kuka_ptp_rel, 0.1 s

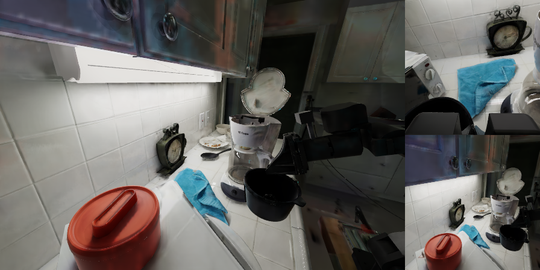R joints 2 59 65 -28 -1 10, 333 23 209, 92 5 -38, -1 -99 -17, 5. Camera 354 443 451, 39 -85 -34, -91 -42 2

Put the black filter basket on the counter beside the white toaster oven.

PTP_REL {A1 0.00, A2 -0.47, A3 -3.09, A4 2.15, A5 -0.15, A6 0.13}
GRIP(0.0)
